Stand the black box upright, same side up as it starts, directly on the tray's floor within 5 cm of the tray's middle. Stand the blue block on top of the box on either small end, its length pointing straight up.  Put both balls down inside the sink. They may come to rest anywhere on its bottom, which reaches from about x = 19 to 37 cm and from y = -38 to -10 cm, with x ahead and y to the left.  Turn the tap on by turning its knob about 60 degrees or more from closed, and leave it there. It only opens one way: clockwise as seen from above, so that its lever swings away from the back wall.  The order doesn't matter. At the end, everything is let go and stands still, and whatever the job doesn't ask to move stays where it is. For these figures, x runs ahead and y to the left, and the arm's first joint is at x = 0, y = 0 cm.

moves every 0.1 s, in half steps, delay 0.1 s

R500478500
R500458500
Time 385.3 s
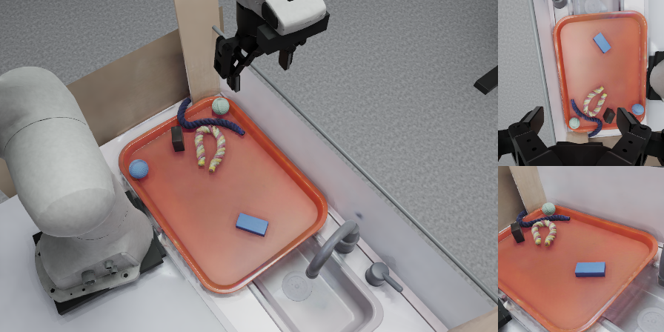C560 R505638373497600498415497447085e405551313

R500424500
R495396497
R493370497
R493356497
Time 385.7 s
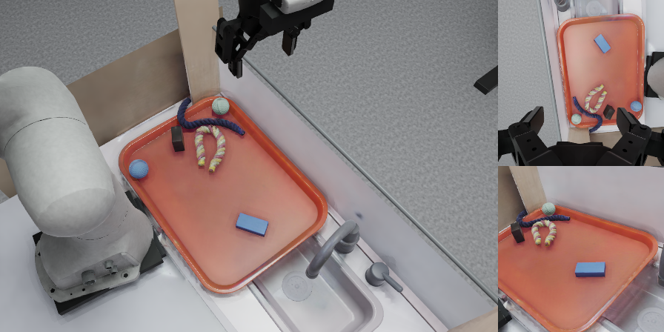C560 R506626374498600499415498447085e404552313

R493362497
R495372497
R495398497
R495418497
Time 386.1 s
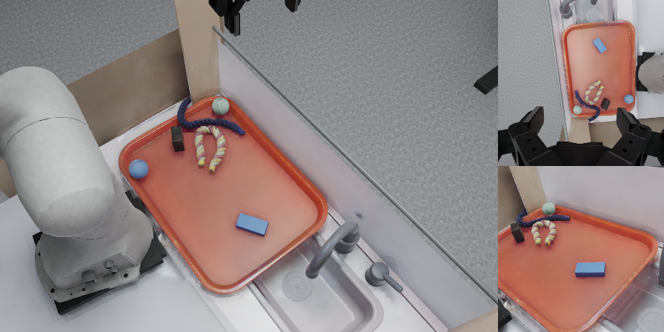C560 R505606373499600500415499447085e403552312

R498452498
R500478500497500507500
R502496500497500507500
R502504500495500507500
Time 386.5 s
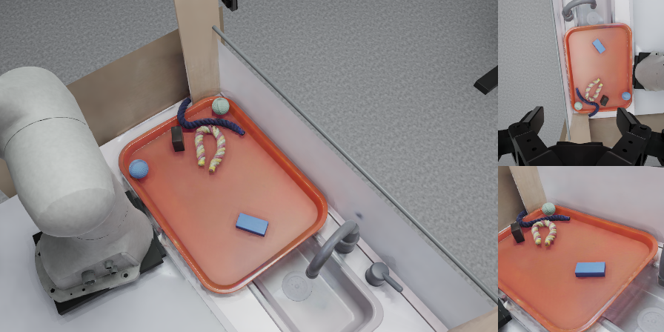C560 R505599373500600500415500447085e403552312

R502506500495500507500
R500504500497500507500
R502502500497500505500
hold
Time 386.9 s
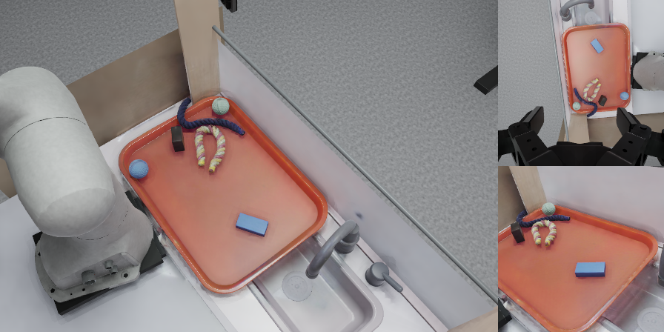C560 R505600373498600499415498447085e404552313

hold
hold
hold
hold
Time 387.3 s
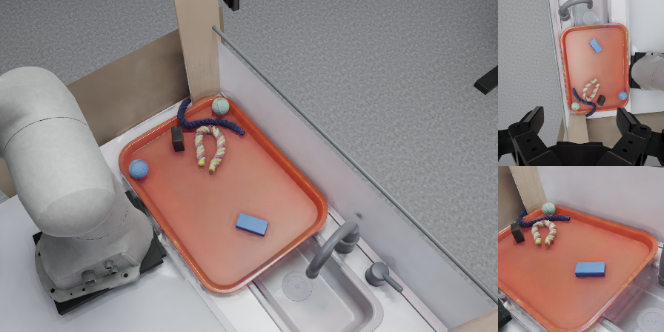C560 R505600373497600498415496447085e406551313

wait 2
R498518502500494500500e495502497
R494562515502478498500e493506491
R488624526504456497500e488508486
R475686536505436495500e483514478
R459722534505426495500e480516471
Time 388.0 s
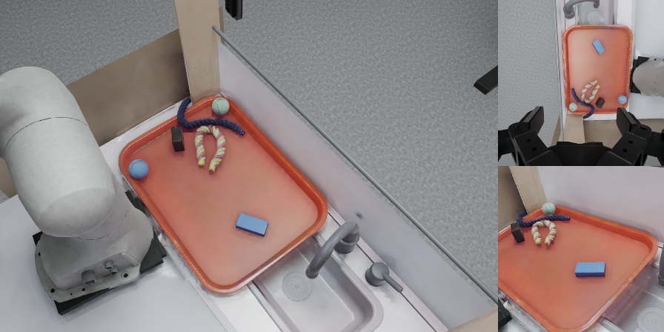C560 R505607375498600498422497437085e406551313

R445716524506430497500e475520467
R445666512508446497500e473520468
R458596506509468495500e471520470
R474538504511484494500
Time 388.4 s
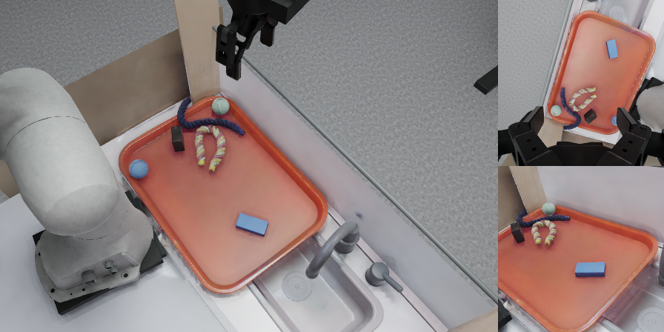C560 R500639378497600495447494415085e406551312

R485506506511492494500
R489496508511496494500
R489500508509496495500
R489504508510496497500
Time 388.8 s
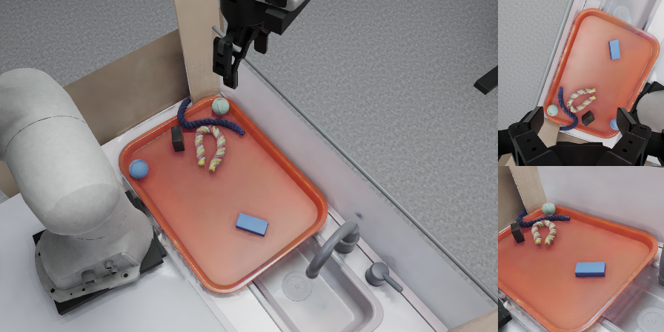C560 R499638378499600496449496414085e405552311

R489508506508498497500
R490508503506498499500
R494506501
hold
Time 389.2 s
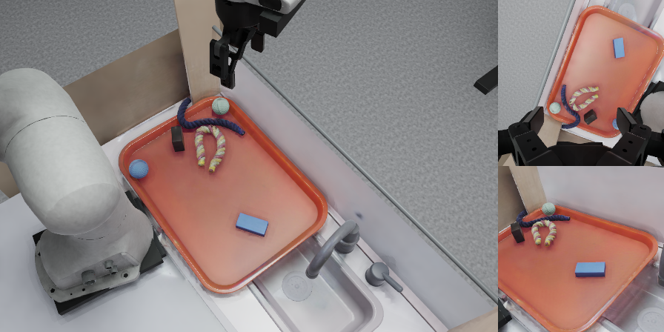C560 R498639379500600500450500413085e403553309

hold
R504498501
R504498501
R504498501
hold
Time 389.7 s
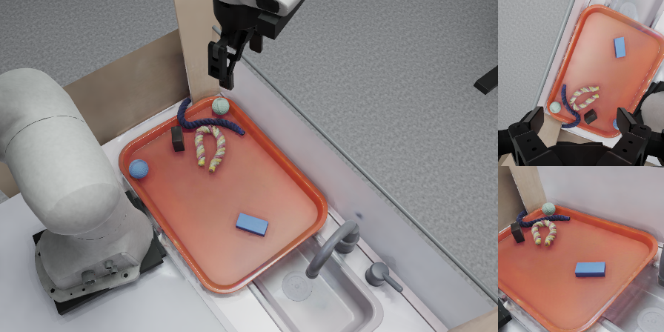C560 R498639379500600500450500413085e402554308

hold
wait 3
R501508506e498496516
R499530510e483494547
R500564512500498500500e468494587
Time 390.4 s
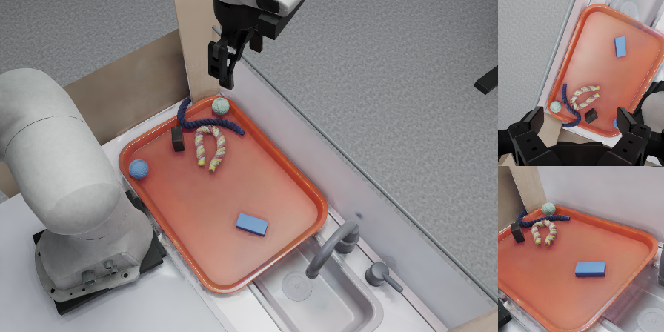C560 R497639380499600502451501413085e401554311

R504598501e460494625
R509618480492502497500e462498639
R511604466490504497500e475500617
R510570468492504499500e487502575
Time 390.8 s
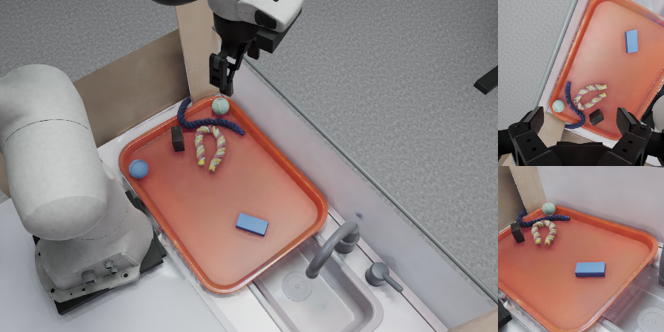C560 R497652382500600502451502413085e397553323

R507534479
R505514489
R503508493
R501508494
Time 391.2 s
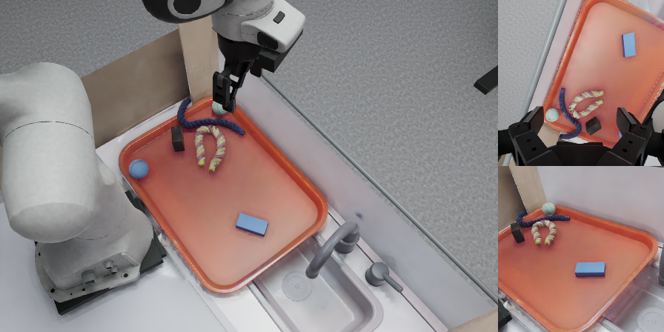C560 R498656380500600501451501413085e396553329

R501508492
R501508492
R501508492
R501508494
R499504496
hold
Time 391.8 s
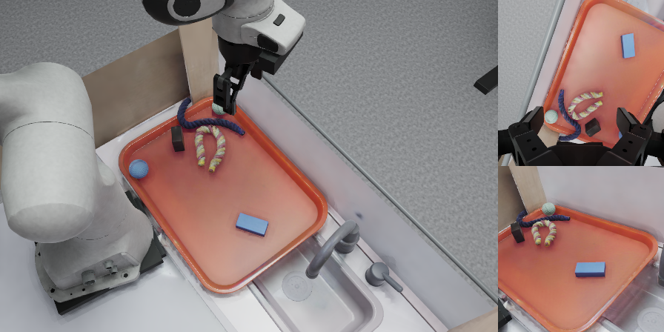C560 R498657379500600500450500413085e396553330

hold
hold
hold
R488508502500494502481
R476516503499488504481
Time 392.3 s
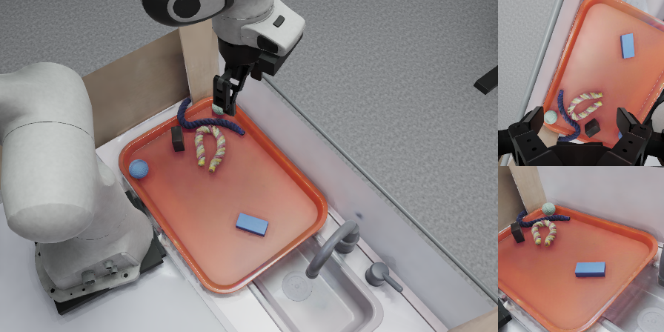C560 R498657379500600500451500413084e396553330

R459532508499480508482
R443544512498474512500
R432556518498468516500
R426564521499464518500
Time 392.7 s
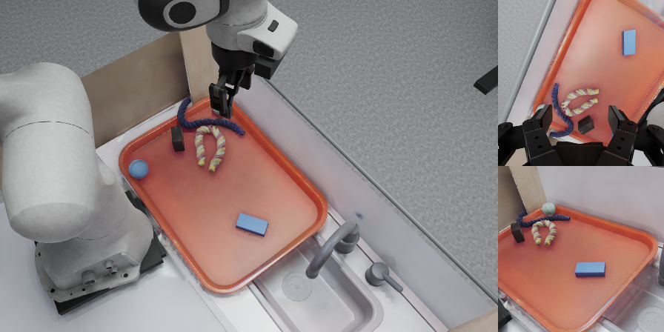C560 R492662379495600499461497408066e397553329

R442554519500472514500
R444558520500470514500
R440562521500468516500
R446554520500472514500
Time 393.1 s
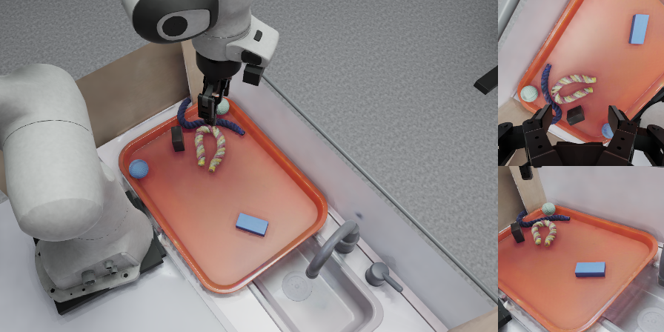C560 R483670381489599498476495403066e400551327

R440560521498468516500
R436564521500466516500
R444556520500470514500
R446556520500472514500
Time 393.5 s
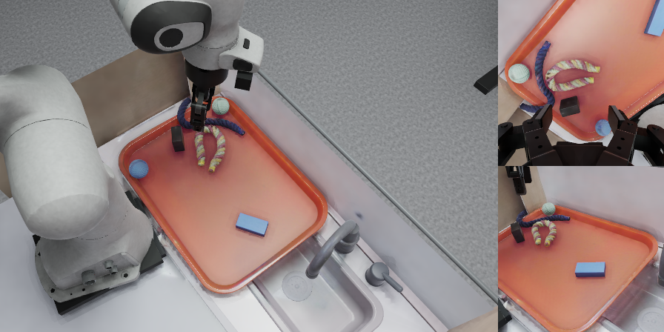C560 R475678384483598496492494400066e407548328

R450552519502474514500e559480530
R456548518502476514500e555482530
R462544518502480512500
R470538514503482510500
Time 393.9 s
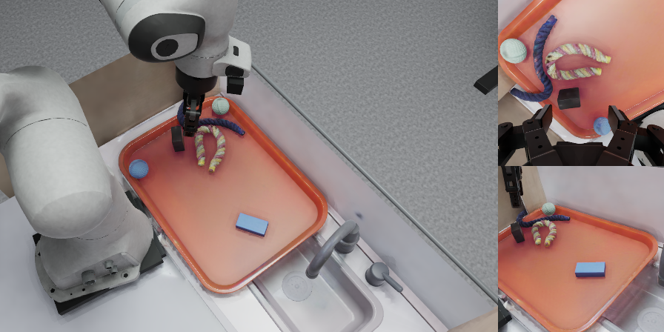C560 R470684385479598495503495400066e412546330

R474534516503486508500
R478528515503488508500
R480522513503490506500
R482520513503492506500
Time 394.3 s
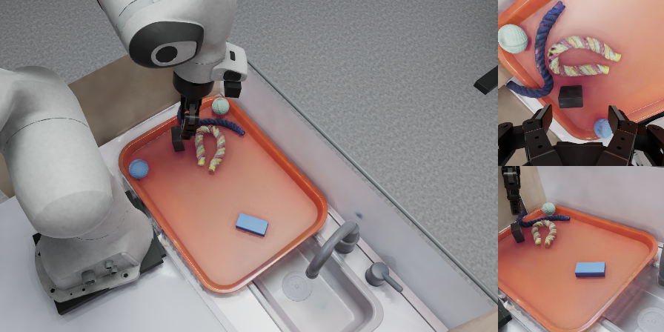C560 R467688386477597495510497401066e417545333

R484520514503492504500
R484520514505492503500
R484520514505492503500
R486516512503494504500
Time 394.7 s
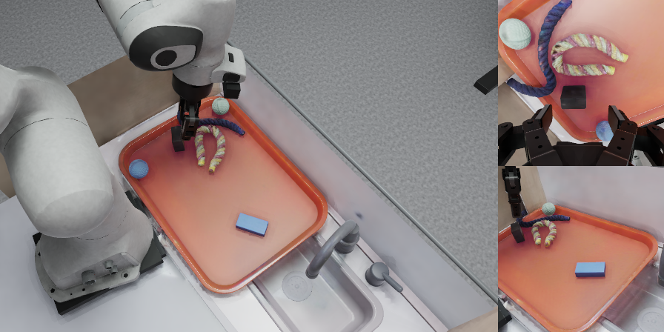C560 R466690388476597496514500401066e421544335

R487512508
R489508508
R491506507
R491504507
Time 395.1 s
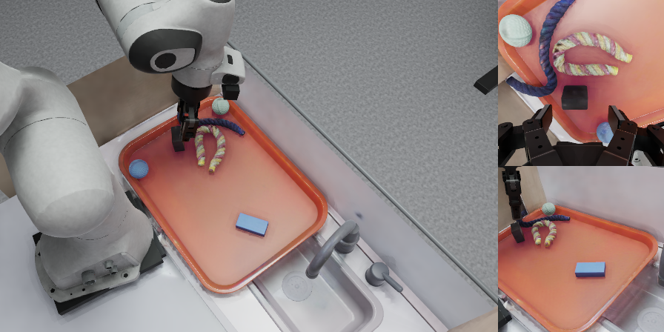C560 R466691388475597496515500401066e422544336

R491504507
R493504507
R495504507
R499502504
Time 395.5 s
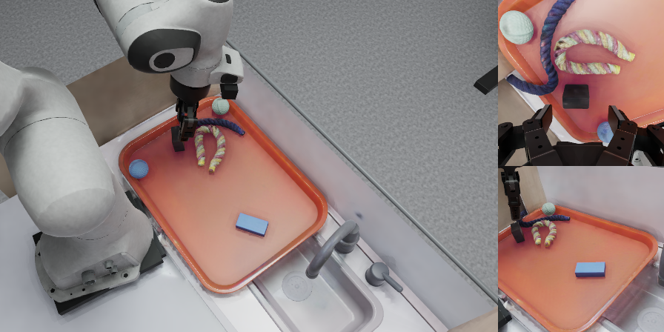C560 R465692388475597496516500401066e423544336

hold
R503498504
R503496504
R503496504
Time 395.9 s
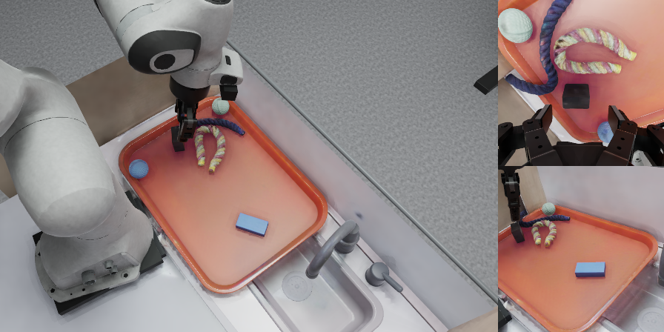C560 R465692388475597496516500401066e424544336

R501498504
hold
hold
hold
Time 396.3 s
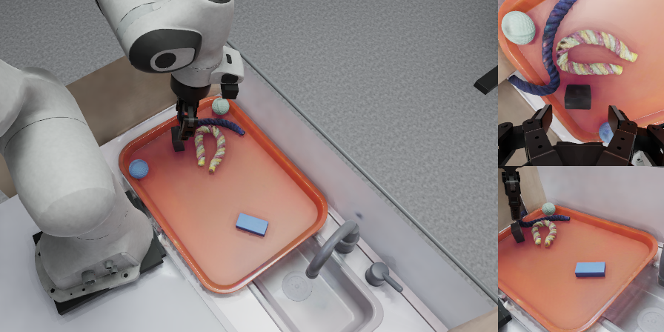C560 R465692389475597496516500401066e425544337

hold
R492520501
R486534504
R484540504
R482544503
R484544500
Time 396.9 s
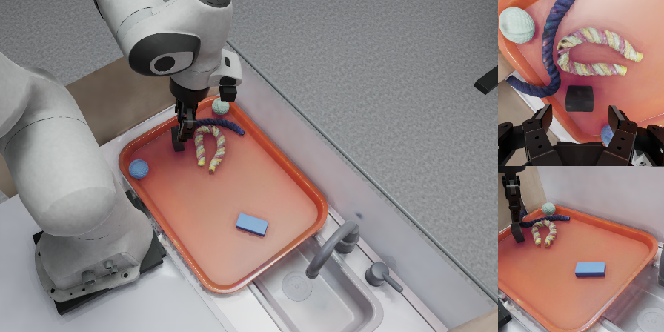C560 R464695390474597496516500401066e428544339

R488538500
R490530499
R492524499
R494520501
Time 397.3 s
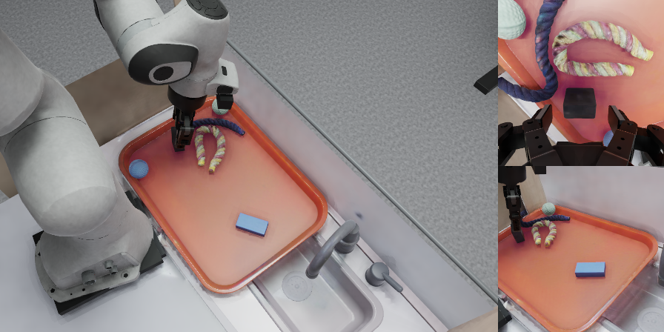C560 R462701389474596496515500401066e435544344

R496518503
R496516503
R496514503
R496512503
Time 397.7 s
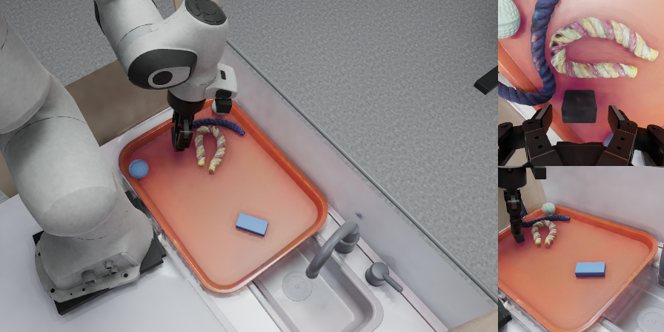C560 R461703389474596495515499401066e438544346

R496510503
R498506502
R499504504
R501502504
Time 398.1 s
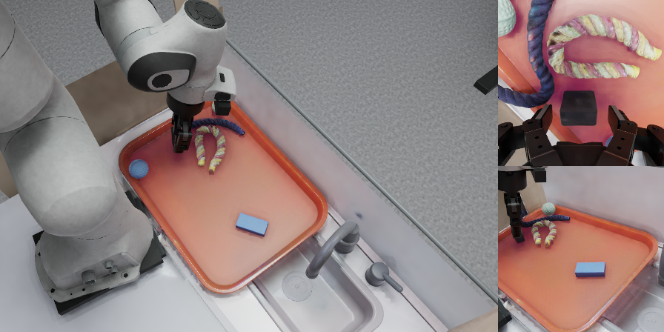C560 R461704389474596495515499401066e440545347

R501500504
R501500504
hold
hold
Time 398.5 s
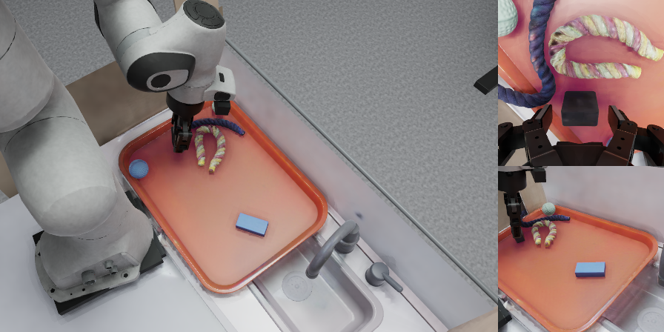C560 R460704390474597496515500401066e440545347

hold
hold
hold
R502500498500500500460
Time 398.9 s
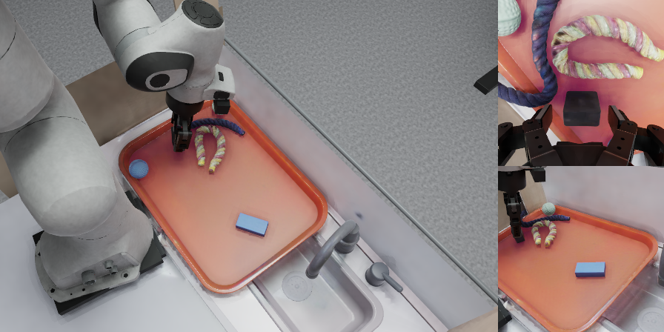C560 R460704390474597496516500401066e440545347

R502500498500500500460
R502500498500500500460
R502500498500500500460
R501500496500500500461
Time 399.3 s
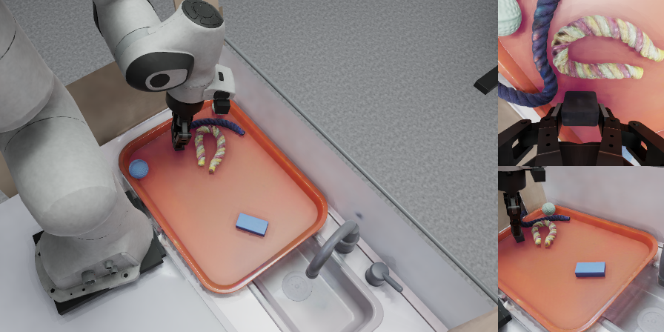C560 R460704390475597496516500401039e440545347

R501500496500500500461
R501500496500502500461
hold
hold
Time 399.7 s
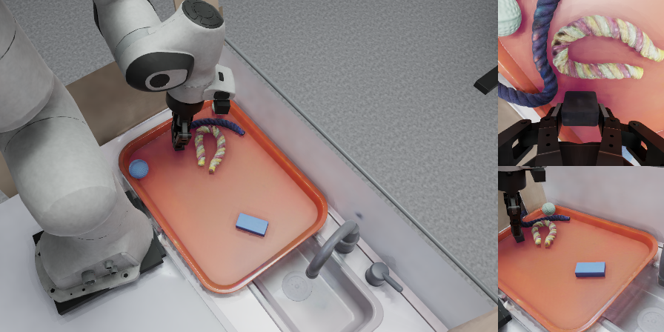C560 R460704390474597496516500401039e440545347

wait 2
R504484499
R506470501
R506452501
R508436501
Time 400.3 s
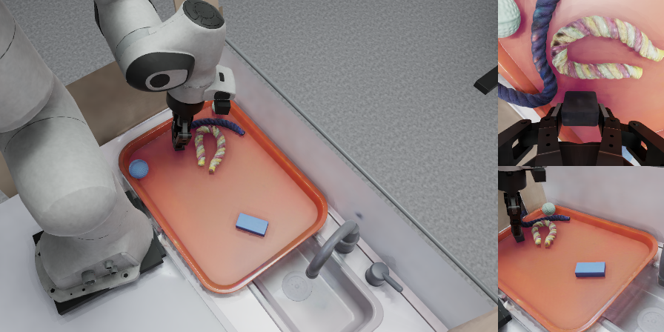C560 R461704390474596497515500401039e439545347

R509432491494504503490
R509436478493510505490
R515446461487518508490
R519456449483526509490
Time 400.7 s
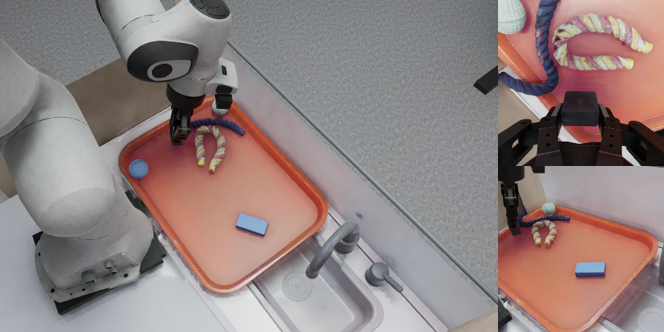C560 R461696388470595497512500401039e431544341

R531468437481536511490
R541476431481544511490
R555484433487550508490
R565488436489554506490
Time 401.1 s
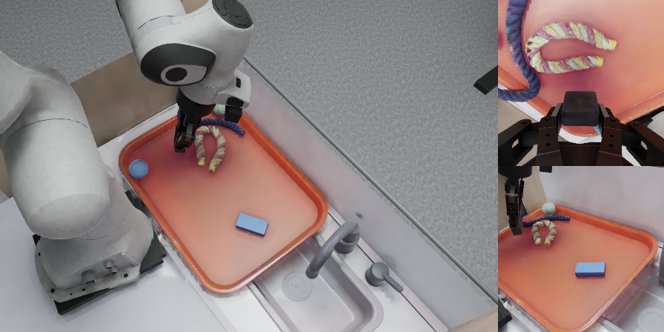C560 R465694381464593497496496400039e428544339

R574492441494556501490
R579496444495554497490
R557496461493540497490
R558502467495536493490
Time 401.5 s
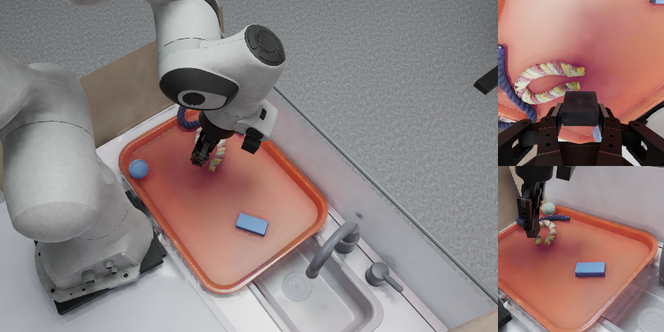C560 R478693372465593509467497406039e431543338

R561508473494534489490
R566514478496532484490
R564520483496528484490
R543518492497520490490
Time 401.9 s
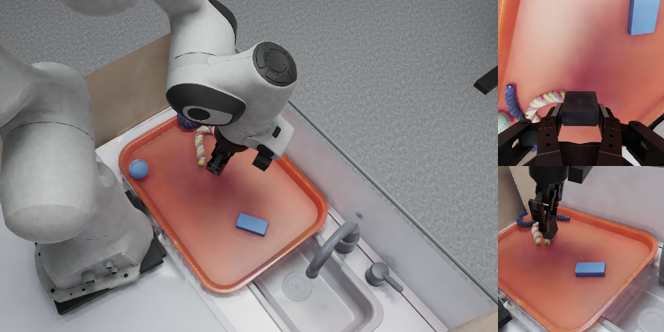C560 R488695368474596513454500411039e434543338

R531524502497516494490
R522528509498512498490
R518528512498508498490
R512526514498506500490
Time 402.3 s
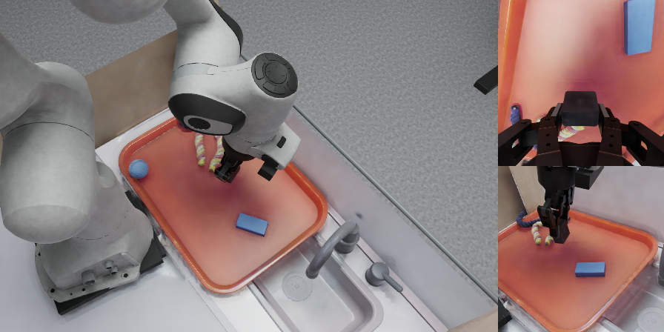C560 R491698366478597513450501413039e439543339

R511524517
R509522521
R509516523
R509516523
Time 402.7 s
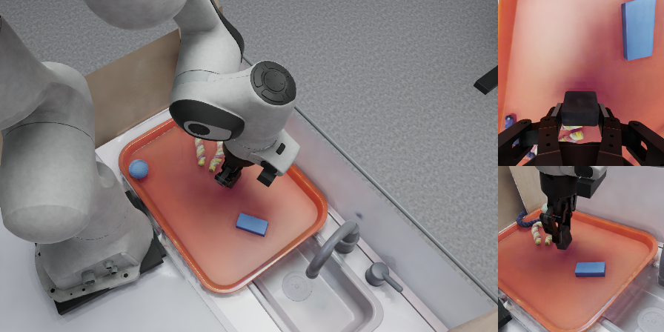C560 R491702365479597513448500414039e445544340

R507514523
R507512523
R507510523
R509506523
